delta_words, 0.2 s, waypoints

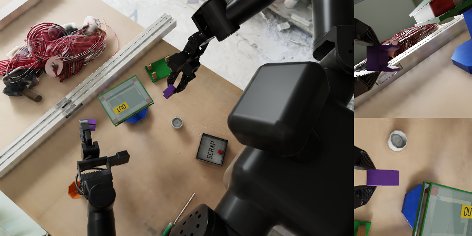R -13 863 375, -37 86 -35, -73 -4 69, 26. L -368 857 213, -42 36 83, -29 82 -50, 42. Camera 964, 0 96 27, 100 0 0

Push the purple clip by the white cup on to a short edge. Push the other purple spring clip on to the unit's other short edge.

R left 17 up 8 away 11 cw 1 close 26 L right 11 tipaway 8 ccw 6 tipright 3 close 42
